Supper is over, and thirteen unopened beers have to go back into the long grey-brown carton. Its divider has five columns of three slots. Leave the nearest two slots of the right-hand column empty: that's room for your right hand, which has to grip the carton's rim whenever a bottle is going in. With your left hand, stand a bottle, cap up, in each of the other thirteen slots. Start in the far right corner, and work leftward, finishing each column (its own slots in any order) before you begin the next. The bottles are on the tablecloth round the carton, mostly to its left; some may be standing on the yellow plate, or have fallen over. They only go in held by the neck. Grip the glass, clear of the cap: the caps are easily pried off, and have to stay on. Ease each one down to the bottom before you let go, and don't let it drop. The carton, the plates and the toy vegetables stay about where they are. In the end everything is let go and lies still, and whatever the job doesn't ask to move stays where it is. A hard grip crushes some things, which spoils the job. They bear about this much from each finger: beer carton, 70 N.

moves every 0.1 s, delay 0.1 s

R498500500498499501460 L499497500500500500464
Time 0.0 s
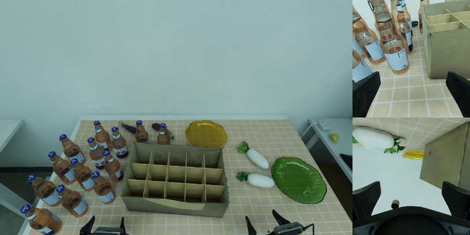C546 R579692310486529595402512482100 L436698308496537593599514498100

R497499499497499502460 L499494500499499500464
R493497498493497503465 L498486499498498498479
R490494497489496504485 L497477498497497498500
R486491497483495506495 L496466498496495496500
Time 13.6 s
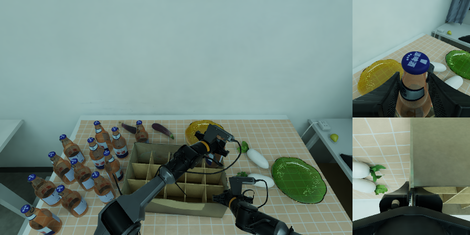C546 R553693332503577563400500505004 L546655371562542566572502431040

L501498497
L501494497
L501494497
L501495497
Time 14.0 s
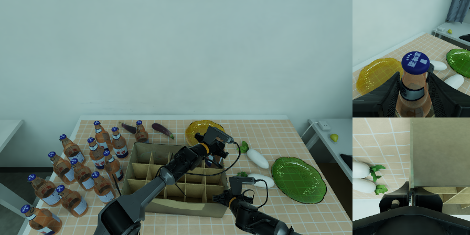C546 R553693332503577563400500505004 L546657371562542566572501431040

L500496497
L500498498
hold
L500502500
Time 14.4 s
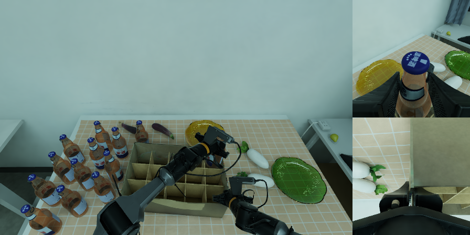C546 R553693332503577563400500505004 L546655370563540566572501431040

L500503501
L500502501
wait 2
L501517501501500499490
L501533501
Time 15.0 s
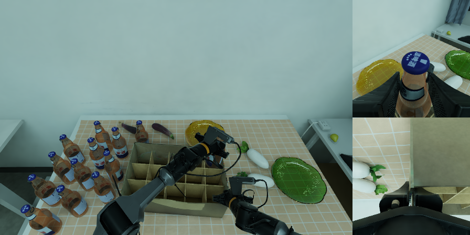C546 R553693332503577563400500505004 L546655370563540566572501431040

L502547502
L502555502
L502551502
L502546502
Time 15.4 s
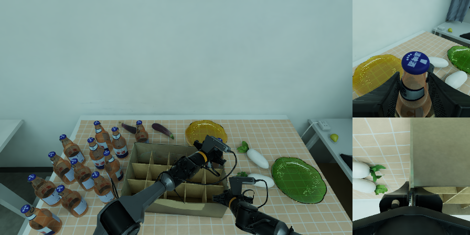C546 R553693332503577563400500505004 L545669369563539567572501431040

L502534502
L502525503
L501518503
L500515502500500500490
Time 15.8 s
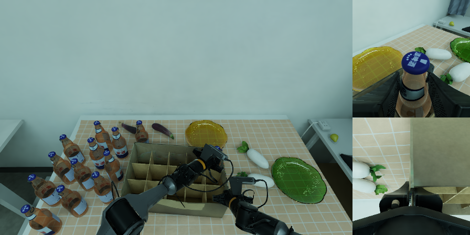C546 R553693332503577563400500505004 L546681369563540566572502430040

L500514501
L499515501498500502490
L499514501498500502525
L499512501498500502525
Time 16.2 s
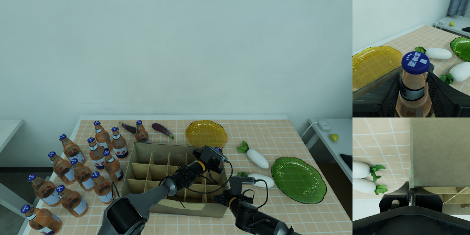C546 R553693332503577563400500505004 L546683369564539566572501430042

L499510501498499502521
L496537499492499507500
L495567498486499514500
L495578498484499515500
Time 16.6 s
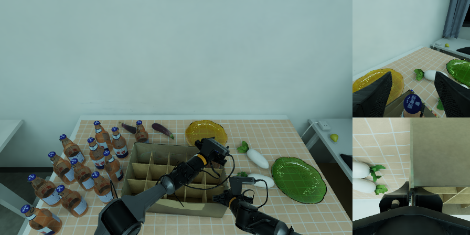C546 R553693332503577563400500505004 L548664371568521570571502430064

L495571497485499514500
L491554493488499512500
L489529490491500509500
L484503484495500505500
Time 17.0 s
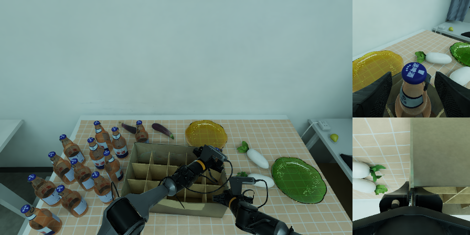C546 R553693332503577563400500505004 L546681370564536567572502431064

L480486479
L473480484499499501500
L469483491500497501500
L456491503499493501500
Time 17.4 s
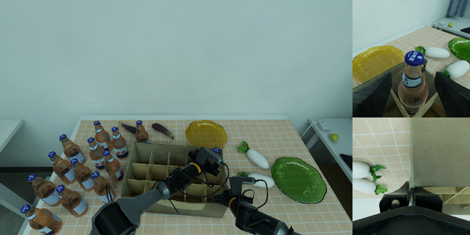C546 R553693332503577563400500505004 L540678364563539567572501431064

L443497515499490502500
L432502525499486501500
L426504531500484500500
L424505534501483499500
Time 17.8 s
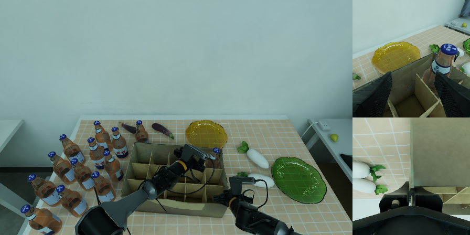C546 R553693332503577563400500505004 L521677370554540574580501440064

L424506534501482499500
L424504532501482499500
L423503530501482500500
L421499528501482499500
